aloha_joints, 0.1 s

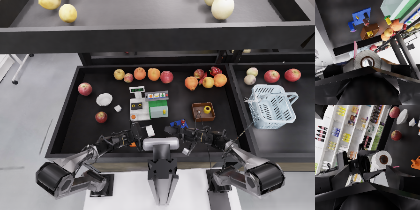R joints 17 70 -20 -70 -58 -68, 194 -52 311, 31 94 -15, 29 -24 -92, 71. L joints -30 75 -21 59 -34 -15, 219 49 251, 44 -80 -41, 88 29 38, 54. Camera -160 -4 1084, 54 0 -84, -3 -100 -2
[-0.532, 1.304, -0.368, 1.026, -0.594, -0.265, 0.63, 0.303, 1.220, -0.347, -1.223, -1.018, -1.185, 0.83]

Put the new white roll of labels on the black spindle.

[-0.517, 1.345, -0.408, 1.014, -0.784, -0.334, 0.15, 0.303, 1.220, -0.347, -1.223, -1.018, -1.185, 0.84]
